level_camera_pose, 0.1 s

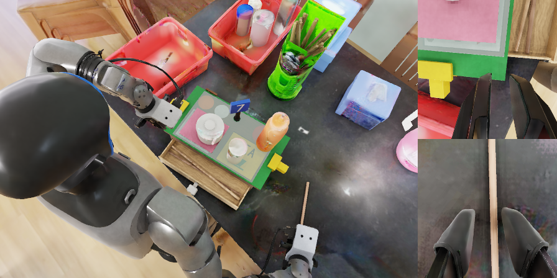R 245 793 3, 29 75 59, 95 -15 -29, 24. L -121 668 290, 31 95 -8, -50 9 -86, 15. Camera 809, -1 94 35, 100 1 0
R561698251529575559595485471024 L470667323531595492450509414015

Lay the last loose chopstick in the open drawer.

R563699250530576557595483473025 L470667323531595492450509414014
